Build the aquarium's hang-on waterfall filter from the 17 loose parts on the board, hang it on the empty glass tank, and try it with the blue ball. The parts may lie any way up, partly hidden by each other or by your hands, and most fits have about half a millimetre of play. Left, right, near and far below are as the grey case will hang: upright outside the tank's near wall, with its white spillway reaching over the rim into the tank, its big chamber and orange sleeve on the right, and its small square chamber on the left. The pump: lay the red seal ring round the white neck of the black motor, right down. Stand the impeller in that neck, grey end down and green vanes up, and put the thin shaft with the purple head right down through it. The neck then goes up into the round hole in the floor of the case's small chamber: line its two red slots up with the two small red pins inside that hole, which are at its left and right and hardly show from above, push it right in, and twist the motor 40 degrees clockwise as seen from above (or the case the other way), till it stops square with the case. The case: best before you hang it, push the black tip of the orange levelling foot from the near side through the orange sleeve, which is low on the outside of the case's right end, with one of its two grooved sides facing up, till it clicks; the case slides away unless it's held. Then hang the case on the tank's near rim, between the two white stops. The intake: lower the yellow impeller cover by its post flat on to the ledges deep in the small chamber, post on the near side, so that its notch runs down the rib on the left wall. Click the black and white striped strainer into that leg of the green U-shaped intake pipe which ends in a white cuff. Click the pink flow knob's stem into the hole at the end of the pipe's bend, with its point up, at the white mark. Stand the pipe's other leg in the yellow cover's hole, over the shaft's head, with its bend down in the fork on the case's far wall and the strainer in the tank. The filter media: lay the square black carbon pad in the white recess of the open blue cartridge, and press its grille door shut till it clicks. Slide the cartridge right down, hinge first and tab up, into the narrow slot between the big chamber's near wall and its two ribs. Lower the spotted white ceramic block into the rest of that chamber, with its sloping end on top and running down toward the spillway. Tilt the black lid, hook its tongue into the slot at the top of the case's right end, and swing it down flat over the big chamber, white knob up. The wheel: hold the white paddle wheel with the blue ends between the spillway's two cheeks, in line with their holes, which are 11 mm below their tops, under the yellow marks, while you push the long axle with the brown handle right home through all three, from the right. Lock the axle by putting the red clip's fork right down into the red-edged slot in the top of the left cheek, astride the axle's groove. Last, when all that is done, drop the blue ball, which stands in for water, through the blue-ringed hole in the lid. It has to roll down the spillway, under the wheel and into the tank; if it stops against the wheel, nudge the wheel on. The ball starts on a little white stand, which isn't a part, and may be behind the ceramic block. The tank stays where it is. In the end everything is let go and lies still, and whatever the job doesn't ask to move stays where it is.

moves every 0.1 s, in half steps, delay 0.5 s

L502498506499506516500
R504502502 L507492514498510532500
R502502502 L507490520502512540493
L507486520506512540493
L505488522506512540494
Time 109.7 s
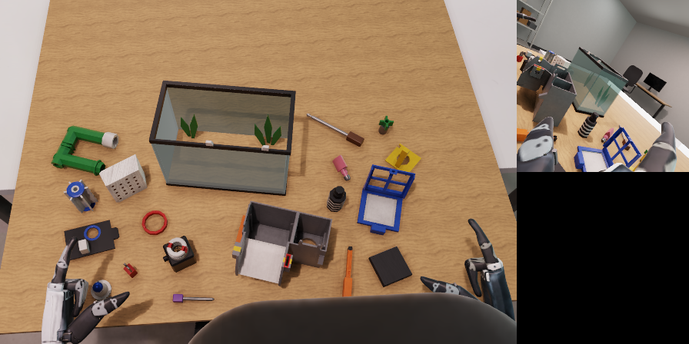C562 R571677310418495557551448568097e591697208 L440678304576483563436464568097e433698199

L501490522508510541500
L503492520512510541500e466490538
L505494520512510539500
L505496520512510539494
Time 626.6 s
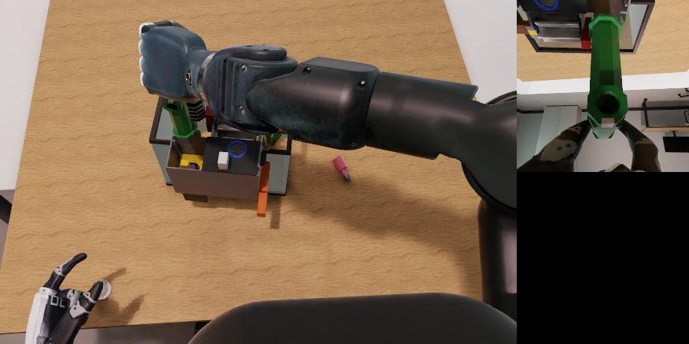C562 R473625356504569572400500506024e551579300 L440668299573468561440513579047e409681191

R498520502
R500514504
R498508502
R498504502
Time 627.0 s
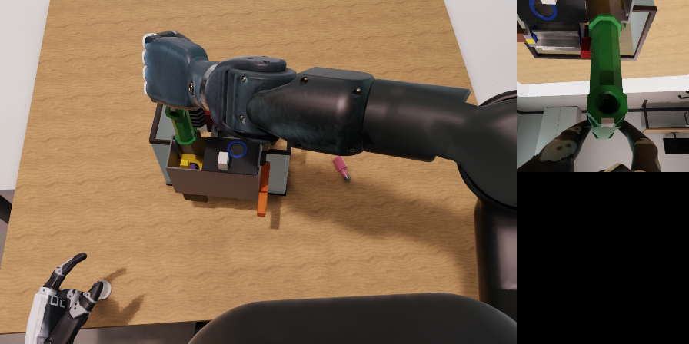C562 R473629356504569572400500506024e551581301 L440668299573468561440513579047e409681191

R498504502
R498502504
R498502504
R498502504
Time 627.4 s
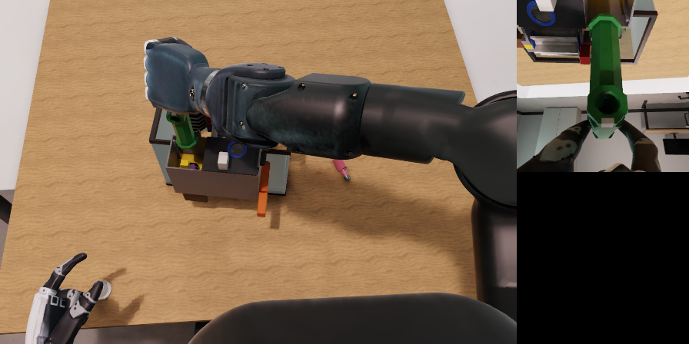C562 R473631356504570572400500506024e551582301 L440668299573468561440513579047e409681191

R498504502
R500504502
R500502504
R500502504
R498502504
R498502504
R500502504
R500502504
R500502504
R500502504
R498502504
R500504502
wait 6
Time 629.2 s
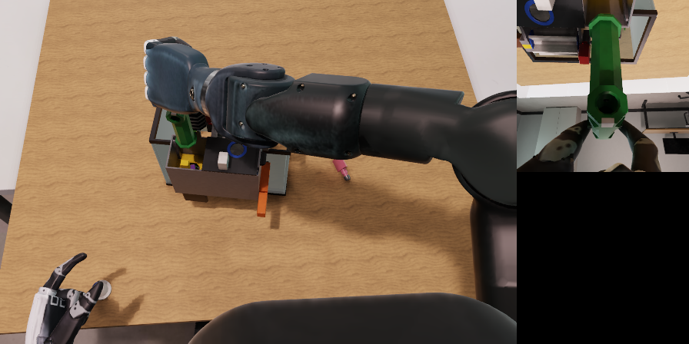C562 R473632356504569572400500506024e551582301 L440668299573468561440513579047e409681191

hold
R498506500
R498512502
R496516502
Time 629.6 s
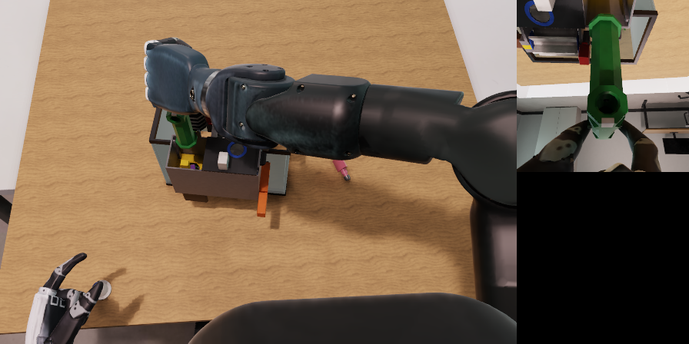C562 R473632356504569572400500506024e551583302 L440668299573468561440513579047e409681191

R498514500
R498514500
R498514500
R498518500
R498518500
R498514500
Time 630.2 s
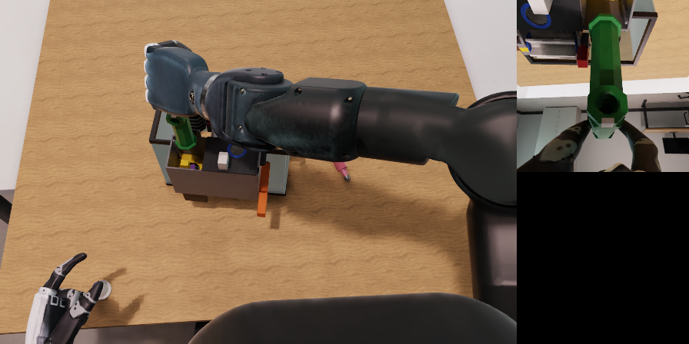C562 R473634356504569572400500506024e550584302 L440668299573468561440513579047e409681191

R500514500
R500514500
R500516500
R500518500
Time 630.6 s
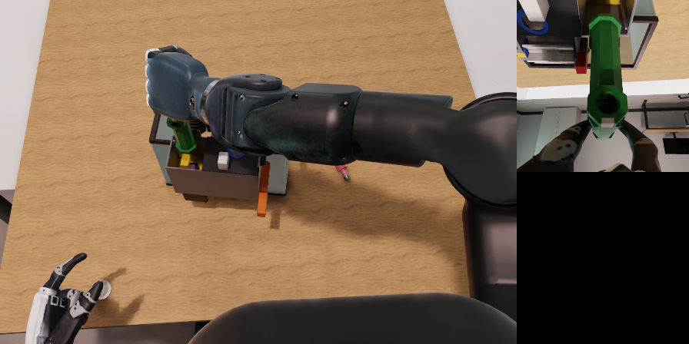C562 R473636357504569572400500506024e550585303 L440668299573468561440513579047e409681191

R500516498
R500516498e505520510
R498516500e505520510
R502522500
